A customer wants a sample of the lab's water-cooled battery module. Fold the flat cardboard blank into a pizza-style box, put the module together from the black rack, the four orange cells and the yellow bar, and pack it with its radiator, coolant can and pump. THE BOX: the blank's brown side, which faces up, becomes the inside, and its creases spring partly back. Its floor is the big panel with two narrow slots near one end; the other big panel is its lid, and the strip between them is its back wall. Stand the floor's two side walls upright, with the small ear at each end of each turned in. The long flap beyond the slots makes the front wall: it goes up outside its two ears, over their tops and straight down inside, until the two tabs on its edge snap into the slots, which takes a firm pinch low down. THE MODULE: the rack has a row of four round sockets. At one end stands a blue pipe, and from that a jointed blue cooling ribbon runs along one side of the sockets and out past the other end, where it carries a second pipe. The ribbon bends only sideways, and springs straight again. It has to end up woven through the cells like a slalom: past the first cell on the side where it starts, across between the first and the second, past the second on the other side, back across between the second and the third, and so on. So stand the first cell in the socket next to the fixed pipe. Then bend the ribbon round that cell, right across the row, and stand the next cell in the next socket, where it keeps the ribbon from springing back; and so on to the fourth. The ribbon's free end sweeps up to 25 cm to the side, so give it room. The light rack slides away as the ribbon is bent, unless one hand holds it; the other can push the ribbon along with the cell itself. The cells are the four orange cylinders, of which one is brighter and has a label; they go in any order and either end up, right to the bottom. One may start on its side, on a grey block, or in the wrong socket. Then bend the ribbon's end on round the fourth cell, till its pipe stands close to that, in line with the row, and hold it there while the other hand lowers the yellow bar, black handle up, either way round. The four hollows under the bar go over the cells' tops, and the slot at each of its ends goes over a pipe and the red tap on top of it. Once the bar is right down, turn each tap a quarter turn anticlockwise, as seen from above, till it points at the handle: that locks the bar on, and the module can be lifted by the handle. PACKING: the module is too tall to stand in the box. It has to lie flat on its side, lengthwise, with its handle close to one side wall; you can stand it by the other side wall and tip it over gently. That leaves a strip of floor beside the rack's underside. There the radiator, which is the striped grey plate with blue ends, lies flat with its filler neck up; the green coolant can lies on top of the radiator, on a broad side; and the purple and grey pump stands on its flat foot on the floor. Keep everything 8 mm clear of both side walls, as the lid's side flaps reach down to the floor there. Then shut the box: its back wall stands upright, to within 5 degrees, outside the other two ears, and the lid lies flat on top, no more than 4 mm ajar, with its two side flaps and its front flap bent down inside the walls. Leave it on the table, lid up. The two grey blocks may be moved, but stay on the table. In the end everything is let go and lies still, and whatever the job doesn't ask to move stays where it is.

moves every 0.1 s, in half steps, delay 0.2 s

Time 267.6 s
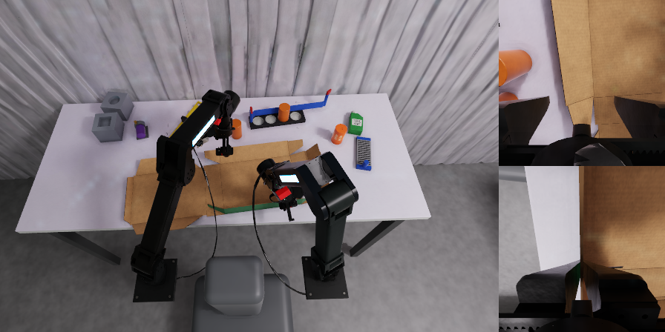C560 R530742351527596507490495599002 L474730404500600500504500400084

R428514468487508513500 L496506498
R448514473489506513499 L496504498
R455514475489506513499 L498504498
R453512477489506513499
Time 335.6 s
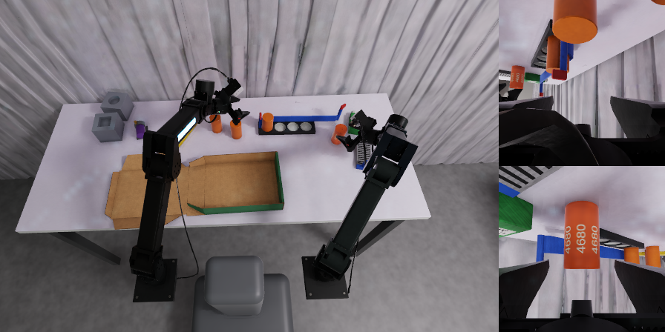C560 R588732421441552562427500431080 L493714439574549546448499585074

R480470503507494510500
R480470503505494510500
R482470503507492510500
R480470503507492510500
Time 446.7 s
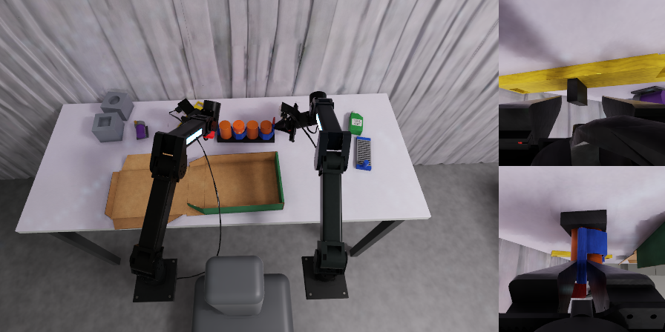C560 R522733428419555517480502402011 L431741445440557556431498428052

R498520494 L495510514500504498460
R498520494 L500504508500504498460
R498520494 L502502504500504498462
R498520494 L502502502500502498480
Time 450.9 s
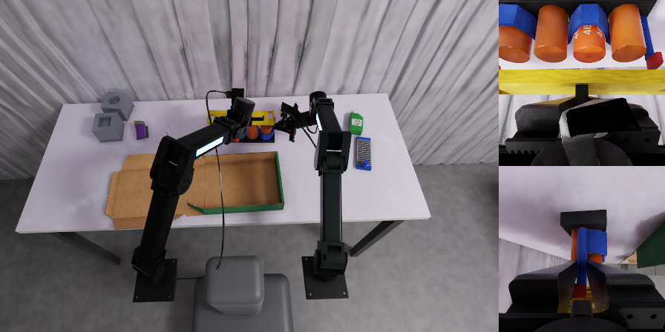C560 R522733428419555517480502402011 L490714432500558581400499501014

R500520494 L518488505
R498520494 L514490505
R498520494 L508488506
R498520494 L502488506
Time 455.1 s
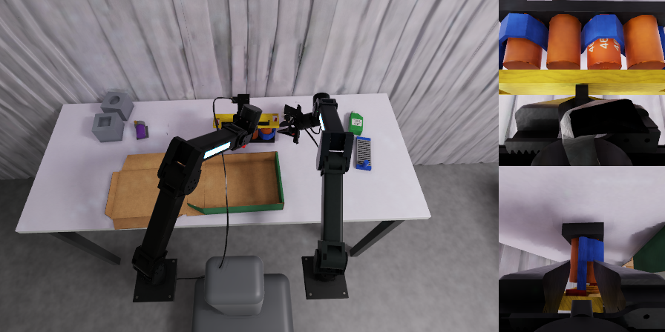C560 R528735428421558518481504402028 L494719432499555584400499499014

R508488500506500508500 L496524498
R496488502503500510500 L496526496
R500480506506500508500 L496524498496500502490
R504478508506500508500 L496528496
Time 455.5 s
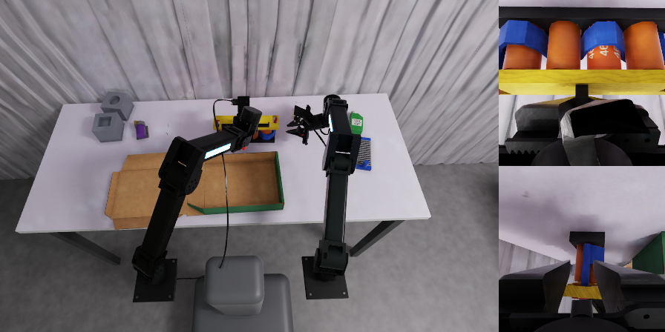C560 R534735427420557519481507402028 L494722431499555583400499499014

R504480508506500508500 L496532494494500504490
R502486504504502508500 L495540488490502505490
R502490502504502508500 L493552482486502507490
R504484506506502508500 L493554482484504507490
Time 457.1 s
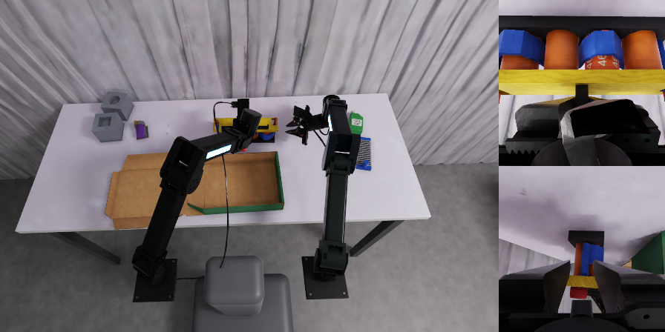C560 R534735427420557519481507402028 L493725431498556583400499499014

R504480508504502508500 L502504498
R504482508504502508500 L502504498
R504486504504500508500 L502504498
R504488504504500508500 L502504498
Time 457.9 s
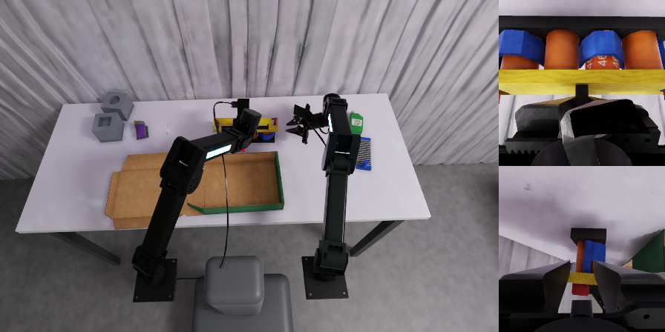C560 R534734428420557520482508402028 L494725431498556583400499499014

R504486506504502508500
R504480508506502506500
R504480508506502506500
R504480508504502506500
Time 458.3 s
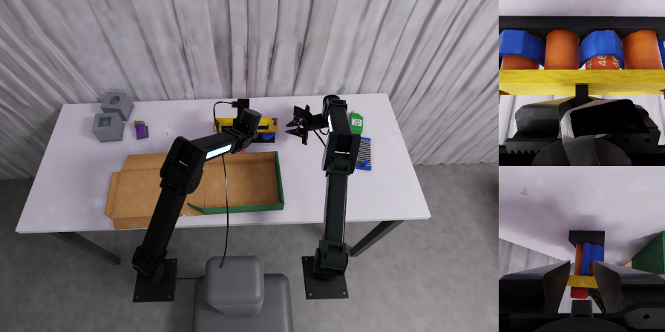C560 R534735427420557519482507402028 L494725431498556583400499499014

R504480508504502506500
R504484506504502508500
R504488504504500508500
R504486504504500508500
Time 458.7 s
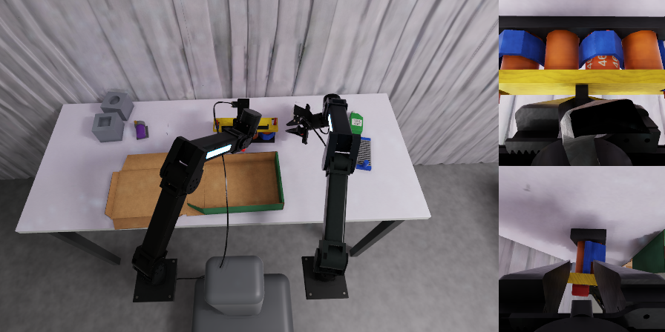C560 R534734428420557520481508402028 L494725431498556583400499499014

R504486504504502508500
R504488504502502508500
R504486506504502506500
R504484506504502506500
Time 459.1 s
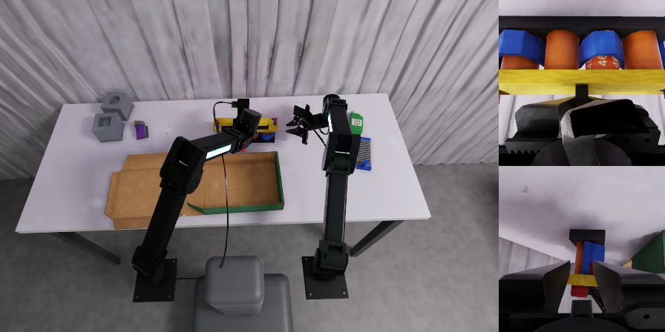C560 R534735427420557519482508402028 L494725431498556583400499499014

R504486506504502506500
R504482508504502506500
R504482508504502506500
R504484506504502506500
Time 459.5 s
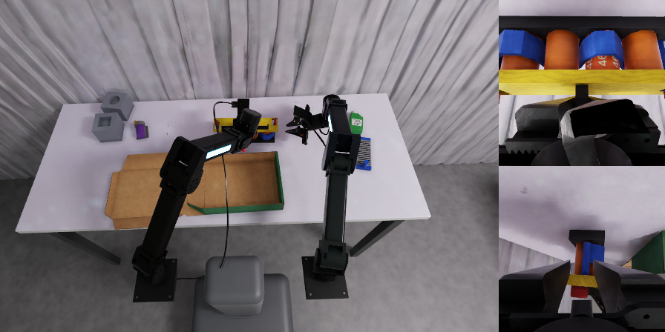C560 R534735427420557519482507402028 L494725431498556583400499499014

R504486504504502506500
R504486506504502506500
R506482508506502506500
R506480508506500506500
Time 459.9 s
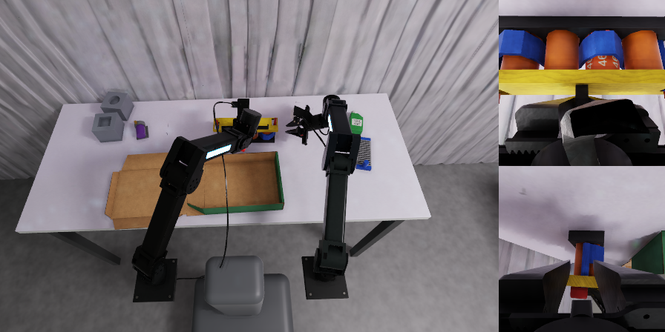C560 R534735427420557519481507402028 L494725431498556583400499499014

R503476510500514504500 L500502498500500500527
R499476510494528502500 L500502498500500500527
R499472518492536498495 L500498502500498500520
R498464526496538496495 L500488506
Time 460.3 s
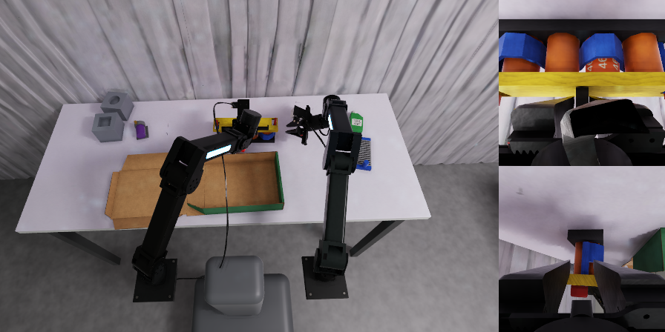C560 R534735426421558521477504403028 L494726431499557582400499500028

R501468522492540498495 L500482504
R501470520492540498500 L500474504
R501470520492538498500 L498450494
R501470520492538498500 L497426488
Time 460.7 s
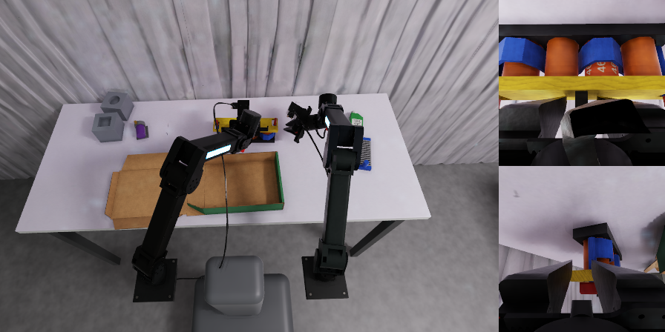C560 R532732427432565533455499411022 L493727430499559581400498500039

R501470518492538498495 L472430492494498498493
R501470518492538498495 L446452499482496499493
R499470518494536498495 L422476501474496500486
R499472516494534498500 L418484501472496500489
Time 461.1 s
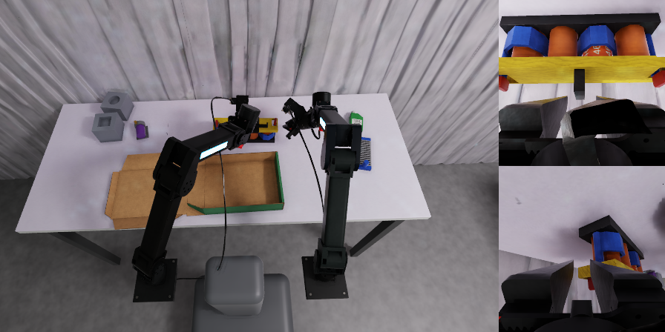C560 R531730428445572542436495424019 L491718427500562578400498502035

R501476514498526500500 L446484501480498499494
R503474514498526500500 L448488501480500499489
R503474516496528500500 L442492500476500501490
R501474514498522502500 L448492505482500501494
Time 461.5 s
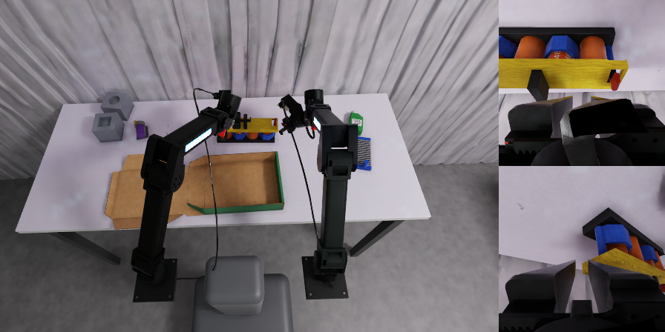C560 R530728429457578546422494438015 L477718426499576565400498500021

R499474514498522502495 L446504503482498503493
R503474514498522500495 L454508501482500501493
R501472514498522500500 L456506501484500501500
R499474514500516502500 L460500506488500501500
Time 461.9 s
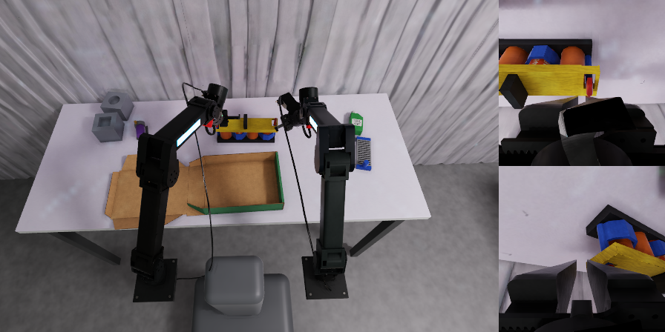C560 R529727430467582547414493450011 L467719426499585552400499501007

R501474514498522500500 L470498506492500502496
R499472514496530500500 L478498505494500502500
R497476514498522500500 L486496505
R499478512496524500500 L492492507
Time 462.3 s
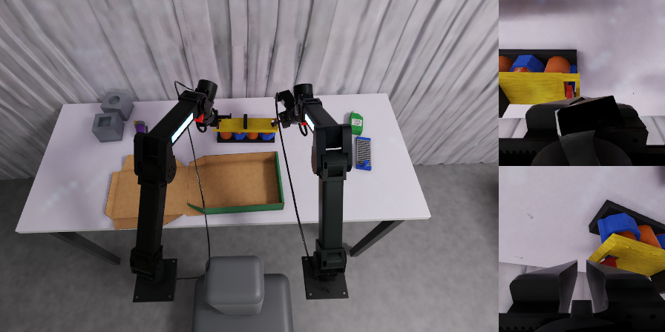C560 R529725430476585547408495462010 L460721425500590543400499501000

R503480514492532500500 L495490512
R501482512490538497500 L497488512
R497484510488538497500 L497490512
R500484508488538497490 L497490510
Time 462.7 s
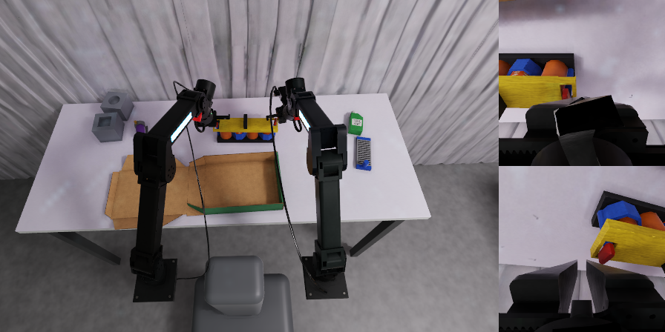C560 R527721432489589544402498481010 L459721424500591541400499502000

R502486506488540497490 L497490512
R506492504492526500500 L497490512
R506498504498512502500 L497490512
R507498508502506504500 L497490510
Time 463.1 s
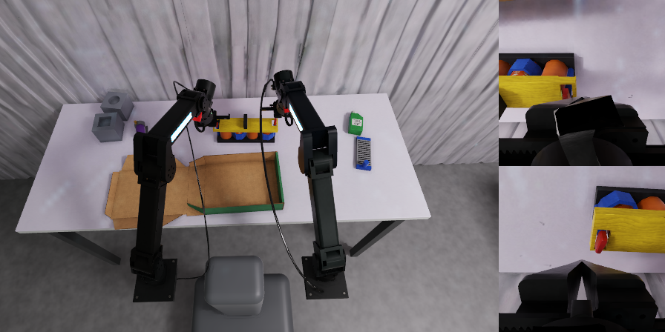C560 R526719433501592539400502500000 L459721424500591541400499502000

R507494512504504504500 L497490510
R505494512506504504500 L497490510
R505494510506502502500 L497490510
R505492512506502502500 L497490510
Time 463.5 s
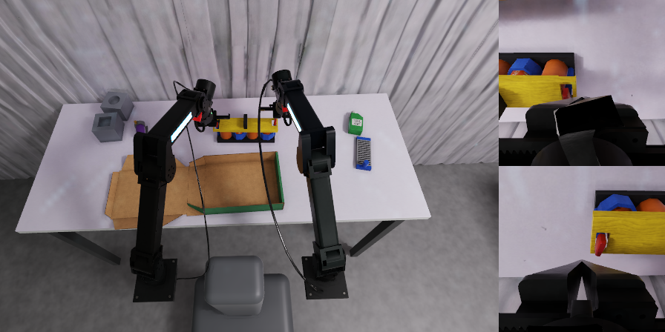C560 R526720432503593536400502503000 L459721425500591541400499502000

R503486516508502504500 L498492508
R503486516508502504500 L496492508
R503486514508502504500 L496494508
R503486514506502504500 L498494508
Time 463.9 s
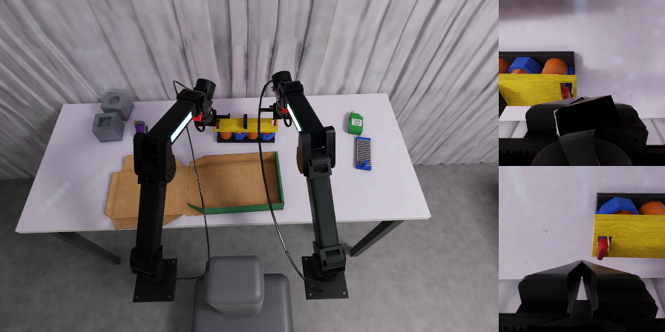C560 R526721432504593536400503503000 L459721425500591541400499501000

R503486514506502504500 L498494506
R503488514506502504500 L498494506
R503492512506502504500 L496496506
R503492512506502504500 L496496506
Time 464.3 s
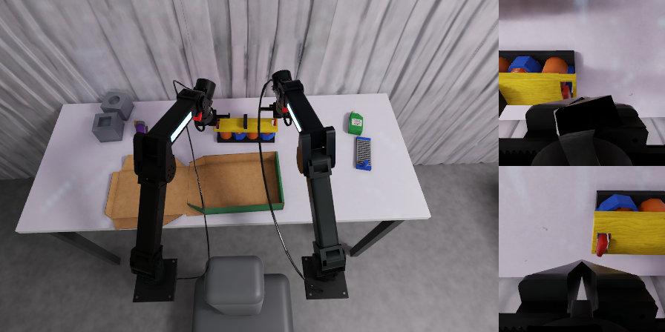C560 R526720432504593537400503503000 L459721425500591541400499501000

R503492512506502504500 L498496506
R503490512506502504500 L498496506
R503490512506502504500 L496496506
R503490514506502504500 L496496506
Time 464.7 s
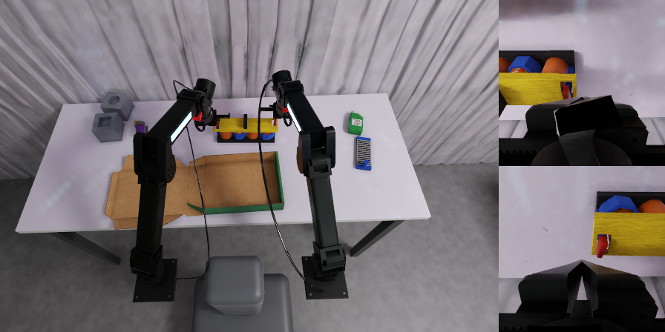C560 R526720432504593536400503503000 L459721425500591541400499501000

R503490514506502504500 L498496506
R503490512506502504500 L498496506
R503494512506502504500 L496496506
R503494512506502504500 L496496506
R503490514506502504500 L498496506
R503488514506502504500 L498496506
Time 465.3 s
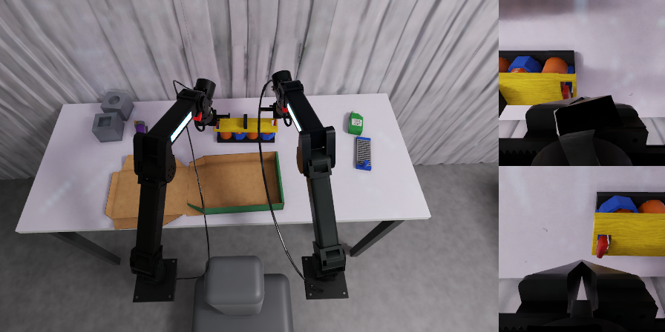C560 R526720432504593536400503503000 L459721425500591541400499501000

R503490514506502504500 L496496506
R503494510506502504500 L496496506
R503494510506502504500 L498496506
R503490512506502504500 L498496506
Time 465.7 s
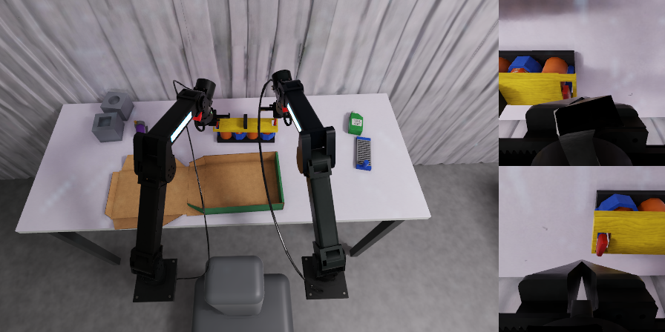C560 R526720432504593537400503503000 L459721425500591541400499501000

R503484516508502504500 L498496506
R503484516508502504500 L496496506
R503484514506502504500 L496496506
R501486514506502504500 L498496504
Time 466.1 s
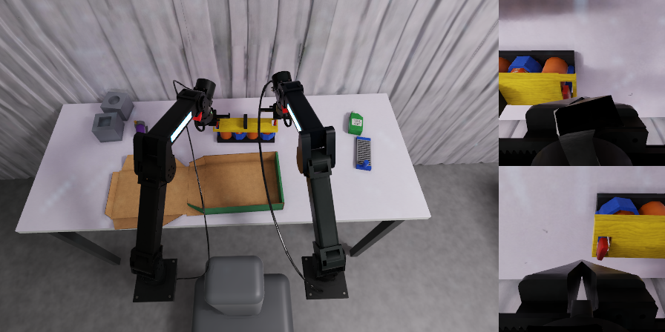C560 R526721432504593536400503503000 L459721425500591542400499501000

R503490514506502504500 L498496504
R503494512506502504500 L498496504
R503494512506502504500 L498496504
R503492512506502504500 L498496504
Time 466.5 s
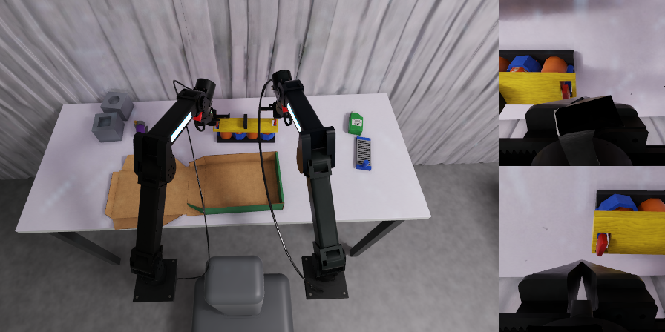C560 R526719432504593537400503503000 L459721425500591542400499501000

R503490514506502504500 L498496504
R503490514506502504500 L500496504
R503490512506502504500 L500496504
R503492512506502504500
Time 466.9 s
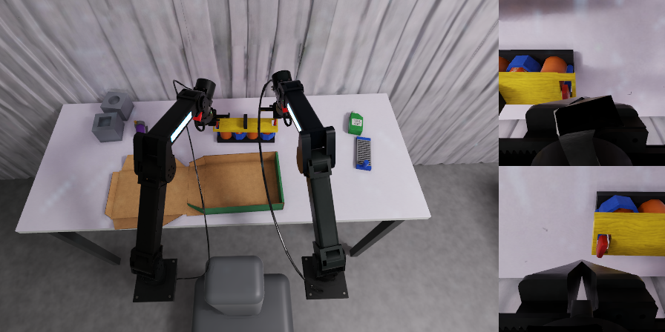C560 R526720432504593536400503503000 L459721425499591542400499501000

R503492512506502504500
R503492512506502504500
R503490512506502504500
R503490514506502504500
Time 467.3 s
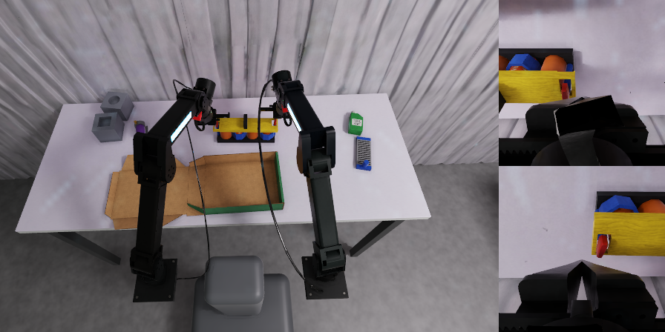C560 R526720432504593536400503503000 L459720426499591543400499501000

R503490514506502504500
R503490514506502504500
R503492512506502504500
R503492512506502504500
R501506514506502504500 L500516502
R501518516506502504500 L502530502
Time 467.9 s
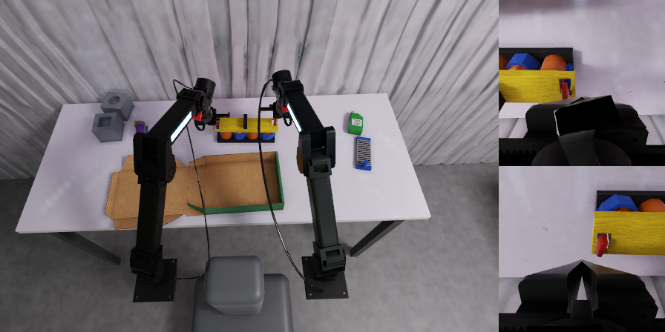C560 R526720432504593536400503503000 L459720426499590543400499501000

R495522516506502504500 L508534500
R489520515506502504500 L512528499
R479508515506502504500 L522514499
R473498514506502504500 L530506498
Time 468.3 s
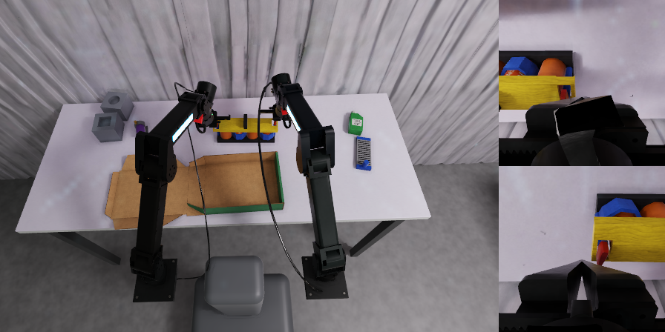C560 R526724432504593536400503503000 L459724427499590543400498501000

R471492512506502504500 L532502500
R471492510506502504500 L528502498
R469496508504500506500 L526502500
R466498504504500508500 L530502502
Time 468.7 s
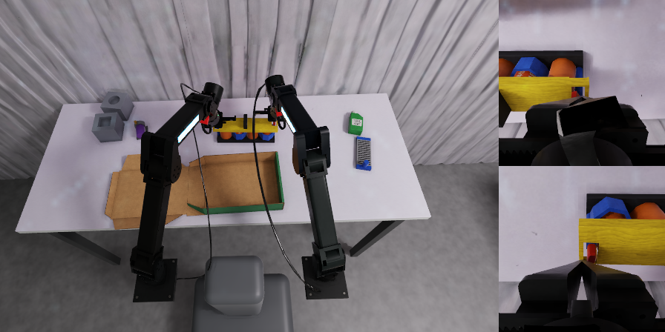C560 R521724433505593537400504504000 L464725427499590543400498501000

R470500496502500508500 L524502503
R478502493500500508500 L514502507
R491498489502500508500 L501504512
R497498484500500508500 L497504514
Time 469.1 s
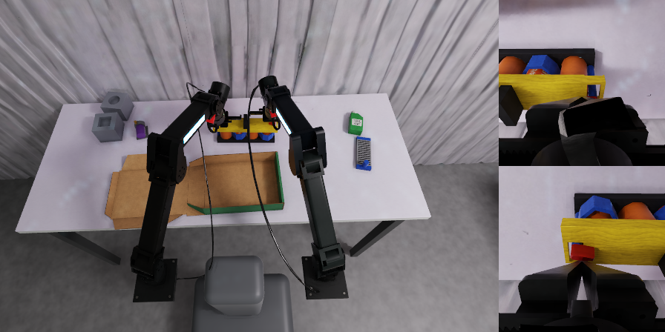C560 R517724432505592539400504504000 L469725428499590543400499502000

R497498482498500506500 L495502514
R497500484 L493498512
R498500496 L492492502
R500498506 L489488491
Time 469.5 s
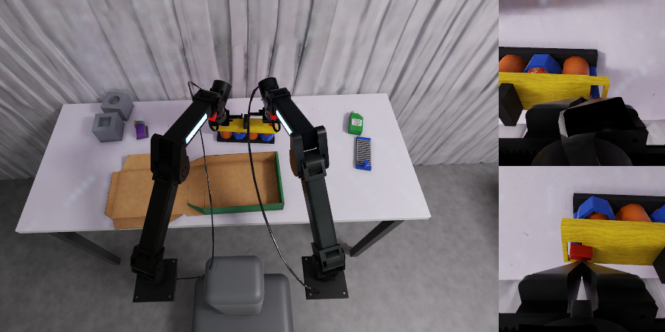C560 R517724430504592540400503504000 L470726429499591542400498502000

R503488514 L487466489
R507478520 L489446491
R515454521502500506500 L489448491
R517438515 L488456493
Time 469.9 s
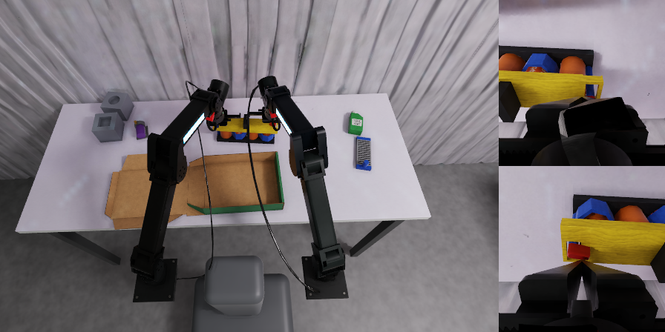C560 R517722430504593537400503504000 L468723428499591543400499501000

R511456509 L492476494
R506484504 L496490494
R502500504 L498496496
R501498510 L500496496
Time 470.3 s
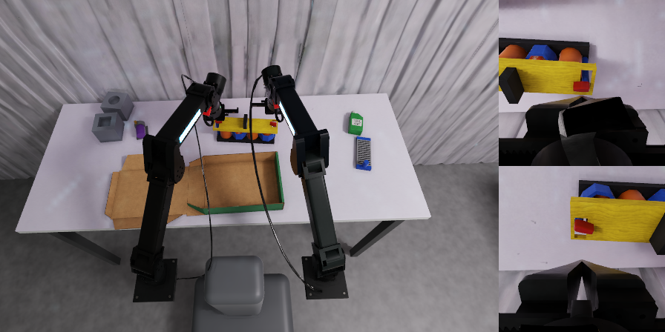C560 R519714432504593537400502504000 L467716428499590543400499500000

R501498510 L500498496
R501498510504500504500
R501496510504500504500
R501494512506500504500
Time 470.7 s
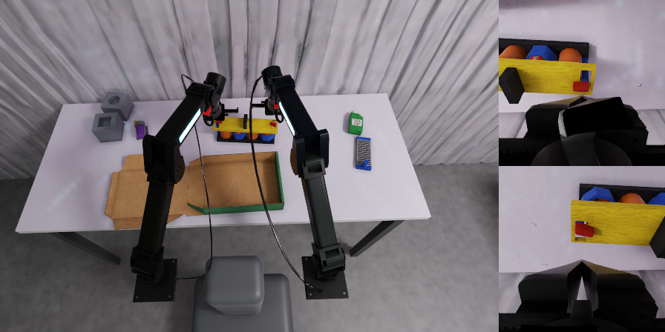C560 R519715432504593537400503504000 L467716428499590543400499501000

R501492512506500504500
R501490512506500504500
R501486514506500504500
R499488514506500504500
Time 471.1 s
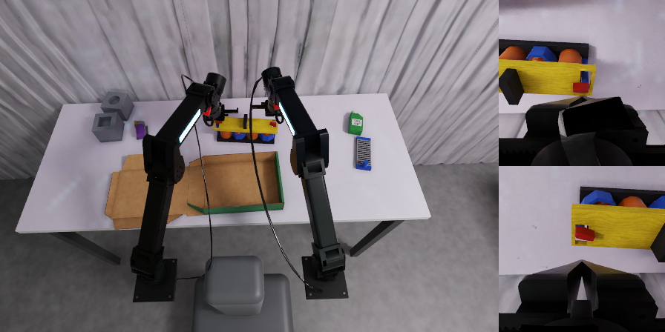C560 R519716431504593536400503504000 L467716428499590543400498501000

R501490512506502504500
R501494510506502504500
R501494512506502504500
R501486514508500504500
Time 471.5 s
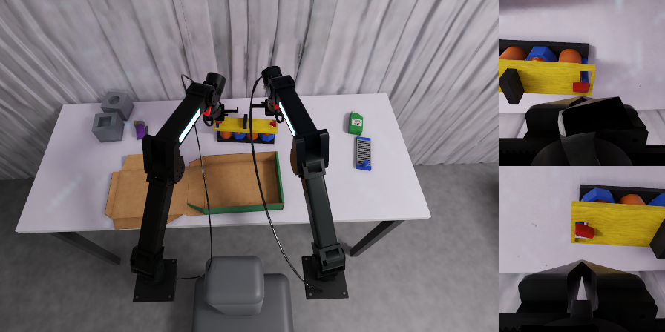C560 R519715431504593536400503504000 L467716427499590543400498501000

R501482516508500504500
R501484516508502506500
R501486514506502506500
R501488512506502504500
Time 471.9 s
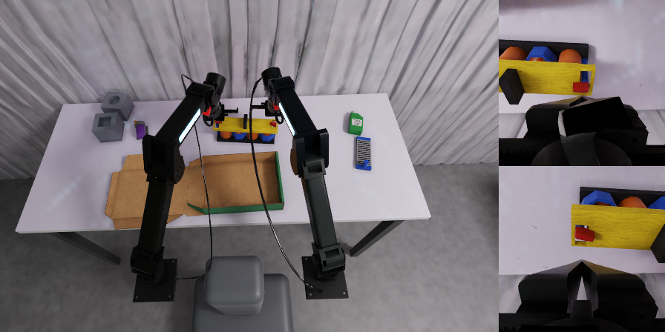C560 R519716431504593536400503503000 L467716427499590543400498501000

R501490512506500504500
R501492512506502504500
R501490514506502504500
R501488514506502504500
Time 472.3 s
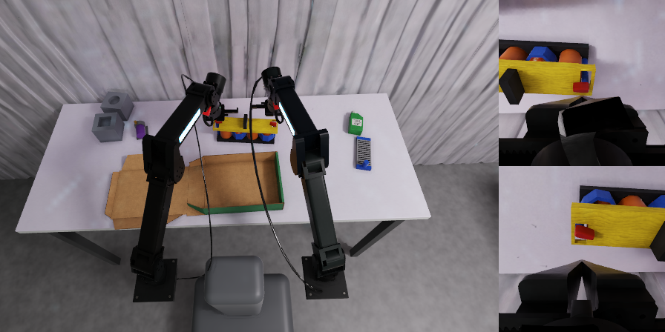C560 R519716431504593536400503503000 L467716427499590543400498501000

R501490512506502504500
R503494510504502504500
R501494510504500504500
R501492512506500504500
